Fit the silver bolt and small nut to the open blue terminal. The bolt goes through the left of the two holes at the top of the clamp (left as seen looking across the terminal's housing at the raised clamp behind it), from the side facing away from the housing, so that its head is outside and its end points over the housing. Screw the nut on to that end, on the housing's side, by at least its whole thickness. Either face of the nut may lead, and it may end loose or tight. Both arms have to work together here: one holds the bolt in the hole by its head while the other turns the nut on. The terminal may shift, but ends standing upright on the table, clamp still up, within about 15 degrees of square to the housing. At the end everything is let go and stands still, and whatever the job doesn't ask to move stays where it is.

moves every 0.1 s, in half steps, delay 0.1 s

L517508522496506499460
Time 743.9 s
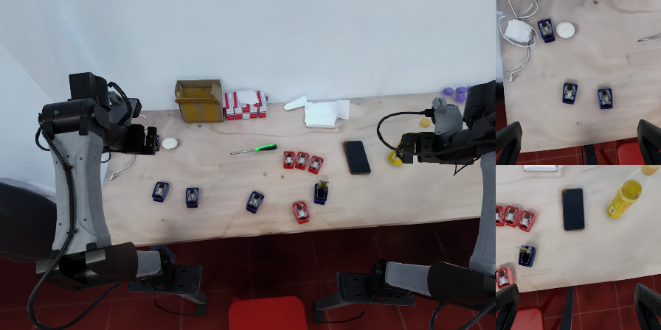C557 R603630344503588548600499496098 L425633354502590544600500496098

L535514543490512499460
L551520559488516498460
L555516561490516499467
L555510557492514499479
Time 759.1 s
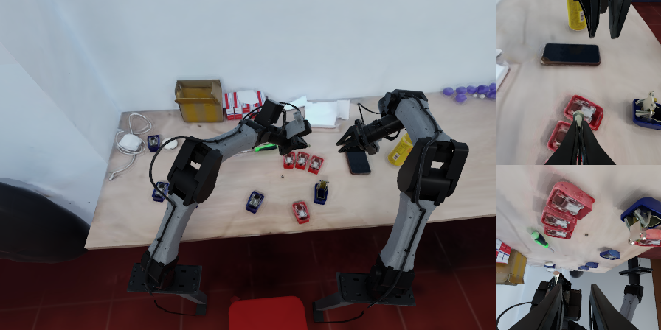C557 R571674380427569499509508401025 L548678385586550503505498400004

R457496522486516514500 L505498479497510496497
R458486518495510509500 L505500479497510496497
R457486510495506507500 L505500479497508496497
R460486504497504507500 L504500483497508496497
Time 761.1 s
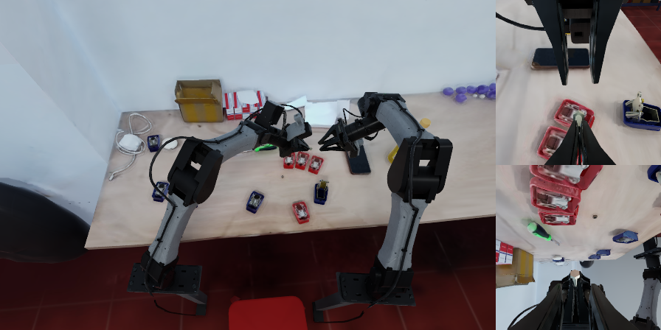C557 R558674383422563499500498400025 L548678382588548498499497400004

hold
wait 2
R496506503
R490510501
R482516501
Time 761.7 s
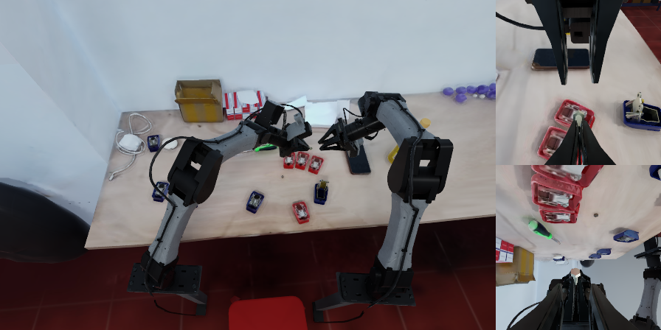C557 R557674383422563500500500400025 L549678382588548498499497400004

R479522495
R482522490492500499500
R486520490492502499500
R489522492
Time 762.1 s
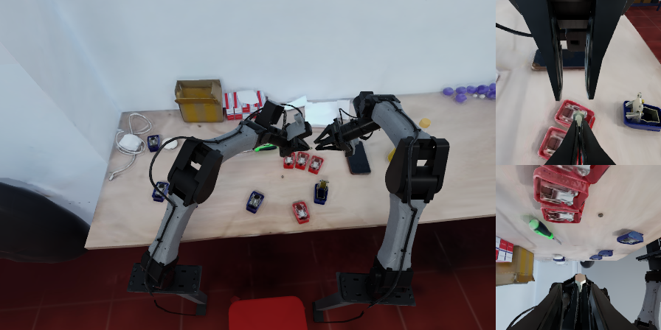C557 R554675384422563500501501400025 L549677383588548498499497400004

R488524490494502499500
R488522490494500501500
R490518489
R491516491
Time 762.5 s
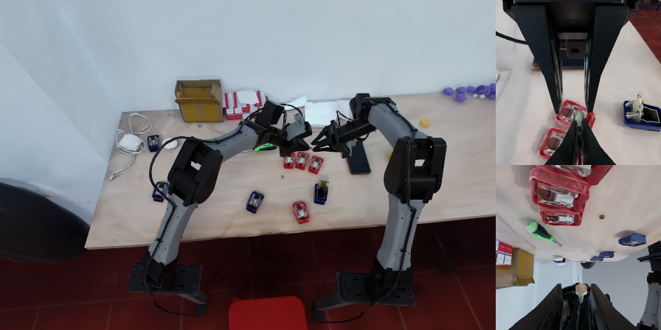C557 R552678384422563500500501400025 L549677383588548498499497400004

R494516489
R497512490
R499510490
R499510490
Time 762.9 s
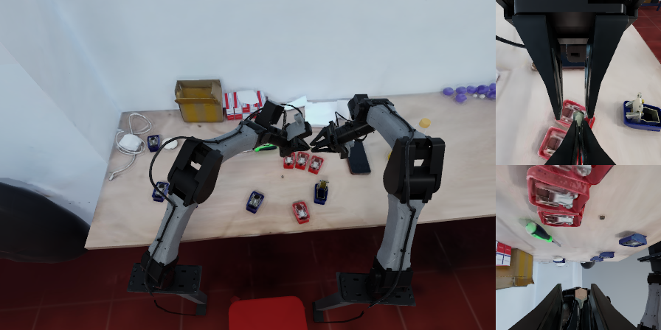C557 R552679384422563500500500400025 L549677383588548498499497400004

R499510490
R499510490
R499506494
R499502496
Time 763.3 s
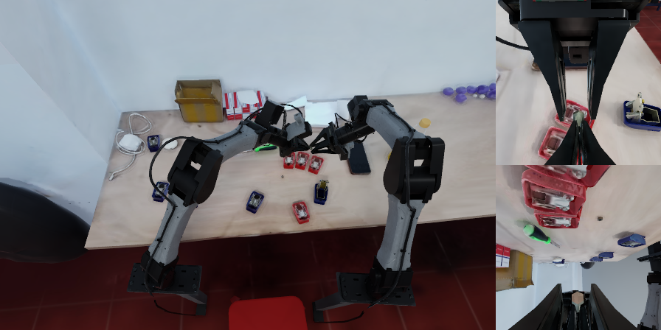C557 R551679383422563499500499400025 L549677383588548498499497400004

hold
hold
hold
hold
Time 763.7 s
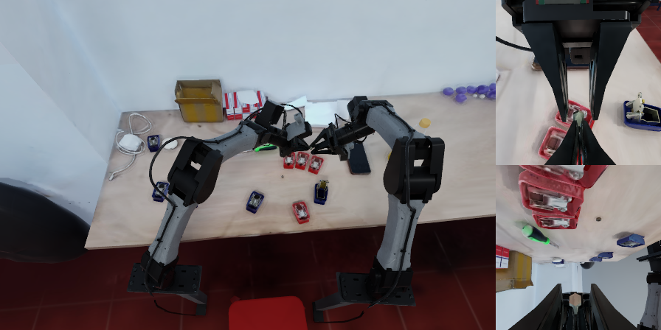C557 R551680383422563499500498400025 L549677383588548498500497400004

hold
R498498502
hold
hold
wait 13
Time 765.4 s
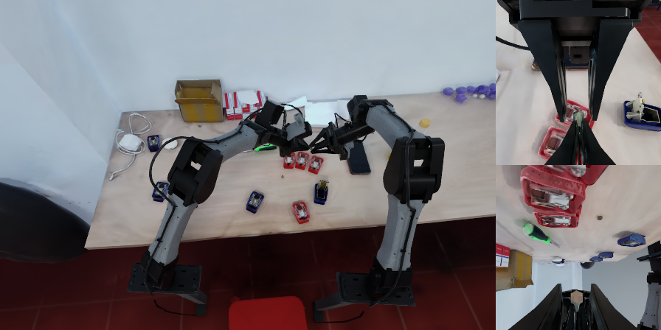C557 R551679383422563499500499400025 L549677383588548498500497400004

hold
R502502500500500498475
R502502500500500498475
R502502500500500498492
R502502500500500500492
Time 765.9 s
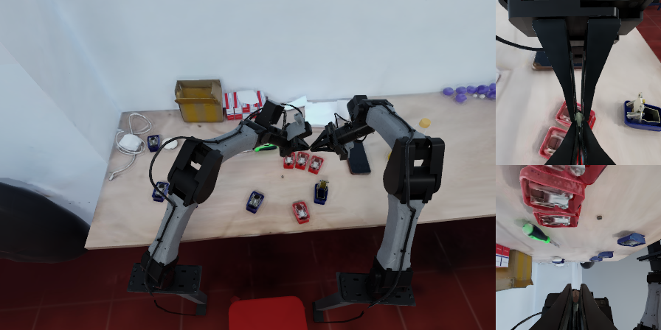C557 R551679383422563499500499400008 L549677383588548499500498400004

R500502500500500500492
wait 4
L500502498500500500517
L500502498500500500517
L500502498500500500512
hold
hold
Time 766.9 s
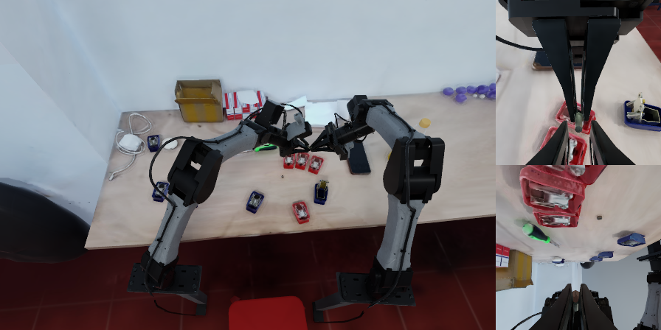C557 R551679383422563499500499400008 L549677383588548499500498400020

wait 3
L478490499498498502500
L453480499497496505500
R506504497507494495492 L457482494490488514500
R512506496513488492492 L464480503487480520500
R519508493524480486492 L479488505484472527500
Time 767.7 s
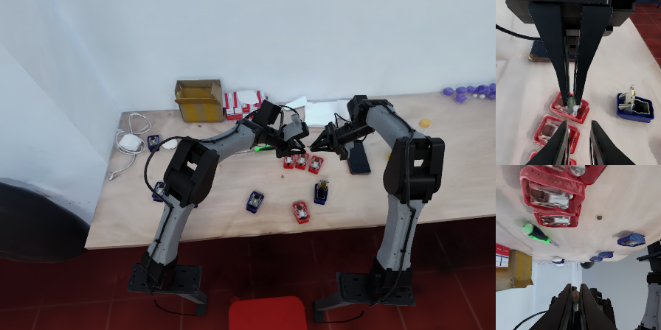C557 R551679383422563499501500400008 L544678381585553498502492400020

R525508492532472483492 L489494508484468531500
R529508490535466479492 L493488509487464532500
R533504489537462478492 L497486507489464532500
R535500491541460478492 L492490503490462532500
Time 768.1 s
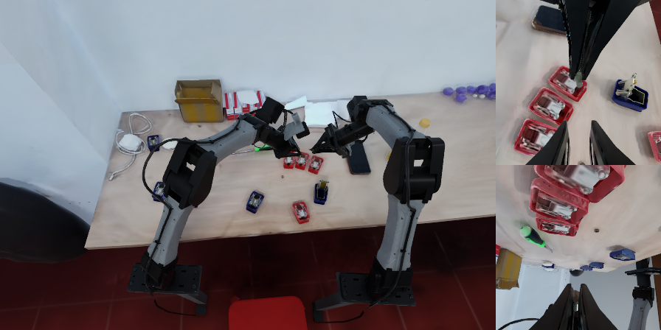C557 R553681382427568497514511401008 L541679379574568501518482403020

R538496495543458478492 L487492506491460534500
R538492495543458478492 L478498503491460536500
R540488494541456478492 L479498505493460535500
R542486494541456478492 L477510505491460536500
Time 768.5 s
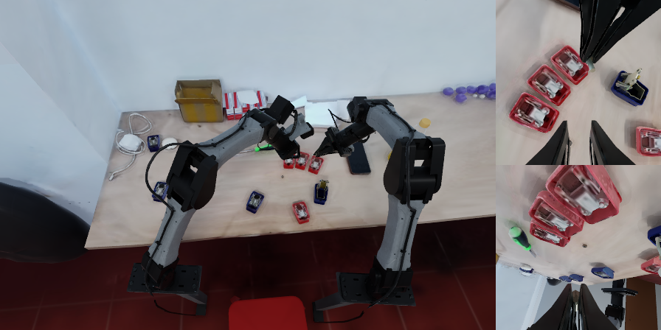C557 R557684380434575495534523409008 L538679377559581506537480409020

R544486494539456478492 L477522505489458536500
R546484495540454480492 L479540505487458536500
R547484493537454478492 L476558501483458539500
R548484495537452478492 L474562500483458539500
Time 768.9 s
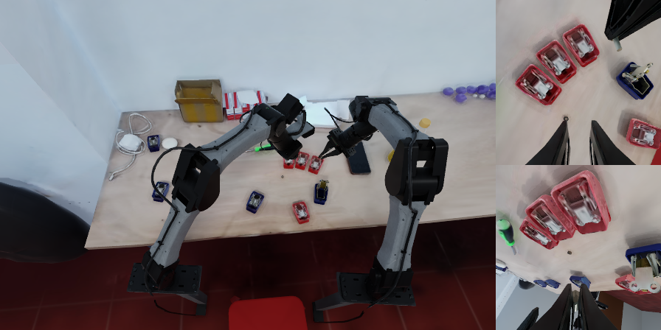C557 R561684378441581493554533422008 L535678374542590509555483418020

R546482493535452479492 L474558500485456537500
R546480493534450481492 L471554498489456538500
R547480493532450481492 L469556496492458540500
R546480495530454482492 L476560500494468531500
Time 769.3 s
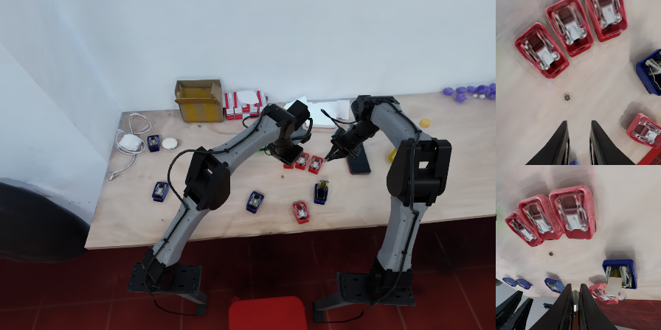C557 R565685376449586491572536441008 L531685372523597506572487432020

R542480498528460484492 L484560504498478525500
R536478499522466487492 L485554506497484519500
R532478497518472487492 L489548506496488517500
R526480500515480490492 L490538503498492512500
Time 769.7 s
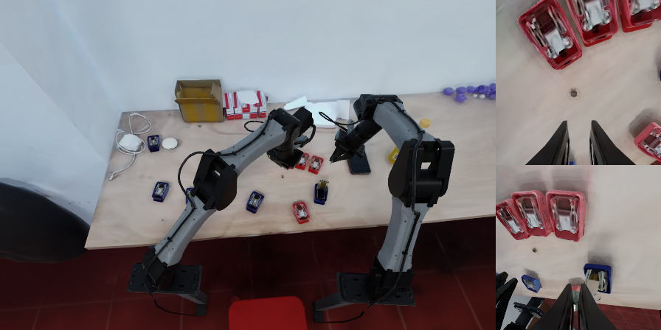C557 R569684375456589490583537459008 L529691372513599505579493439020

R524480500513484492492 L492534503499494510500
R522478501513484492492 L492536501497496510500
R524478500513484492492 L492542499496496513500
R524478500513484492492 L492546499496498513500
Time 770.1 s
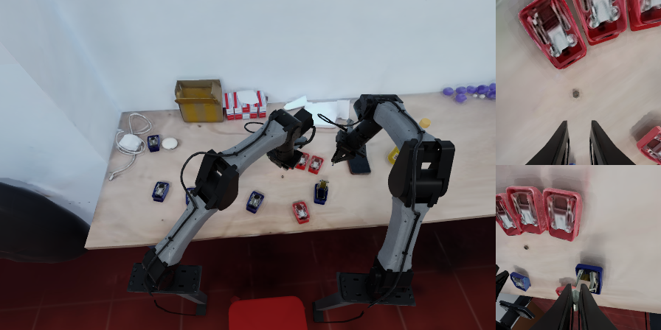C557 R571685374459590489587536466008 L529692372511599505580494441020

R524476500513484492492 L494540499497498510500
R524476500513484492492 L494530499499498508500
R522476501511488494492 L492526497497498510500
R521478503511492494492 L490526497497498510500
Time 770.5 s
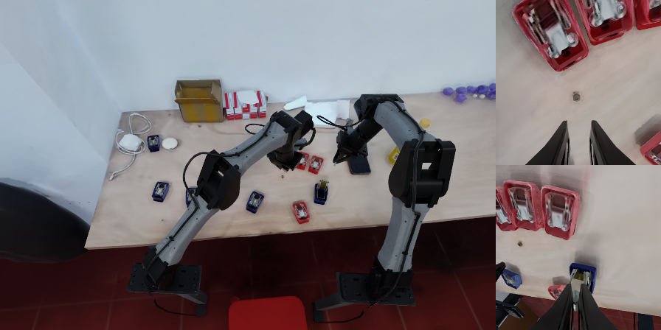C557 R572685373461591488590535473008 L529695372510599504581494441020

R519478503509496495492 L492526499499498508500
R517478504508496497492 L492526499499498508500
R515480504508498497492 L491526495497498508500
R515480504508498497492 L491524495497498508500
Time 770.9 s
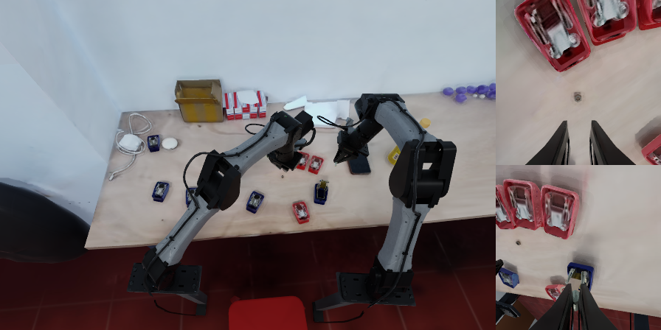C557 R573684373462592489590535475008 L529695372509600504581496441020

R512484502506498497492 L495518497
R508488501 L498506500
R504494499
R500500500 L500494502
